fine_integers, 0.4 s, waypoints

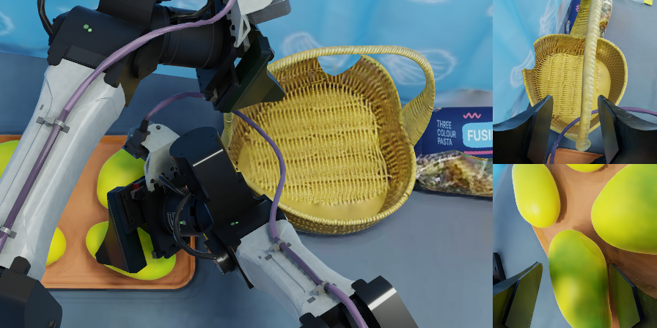R 290 167 43, 2 84 -54, 65 -42 -63, 75. L 454 6 236, 23 -85 -47, -93 -33 14, 50. Camera 58 -21 1047, 33 5 -94, 14 -99 0
29004,16661,4267,-20397,-7391,-4386,7498,45375,643,23624,18713,-11982,9972,4959

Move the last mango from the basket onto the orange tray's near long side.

28964,14814,6487,-20417,-7640,-5373,7600,44465,2064,26764,18361,-12156,10317,5030
